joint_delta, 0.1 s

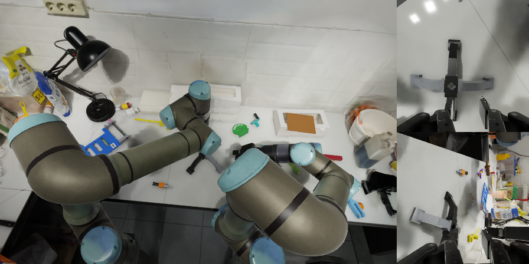R joints 45 -92 129 -78 -43 -57, 391 -190 170, 15 88 -44, 8 44 90, 34. L joints 44 -80 104 -117 -90 -9, 473 -28 169, 3 -2 -100, 59 80 0, 39. Camera -96 -38 1053, 56 2 -83, 6 -100 2

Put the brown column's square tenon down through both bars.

R500500500500500500499 L580378523534520507501
